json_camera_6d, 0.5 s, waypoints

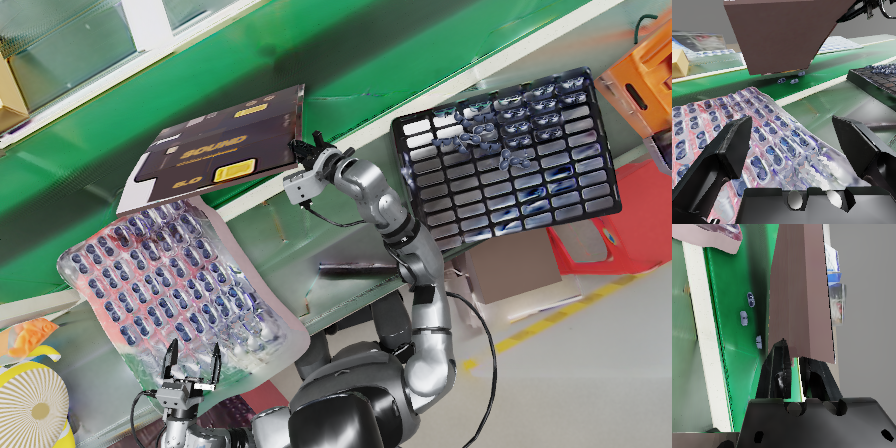R -80 -140 767, -71 -42 57, -24 -61 -76, 10. L -283 245 835, 9 -97 25, 99 7 -7, 80. Camera 1032, -3 -1 -100
{"right": {"position": [-0.080, -0.140, 0.767], "rotation": [-0.658, 0.676, -0.332, -0.244, -0.608, -0.755], "gripper": 0.010}, "left": {"position": [-0.283, 0.245, 0.835], "rotation": [-0.054, -0.252, -0.966, 0.995, 0.071, -0.074], "gripper": 0.080}}

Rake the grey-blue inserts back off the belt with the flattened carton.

{"right": {"position": [-0.079, -0.144, 0.775], "rotation": [-0.671, 0.663, -0.331, -0.248, -0.622, -0.743], "gripper": 0.000}, "left": {"position": [-0.283, 0.245, 0.835], "rotation": [-0.053, -0.252, -0.966, 0.995, 0.071, -0.074], "gripper": 0.080}}
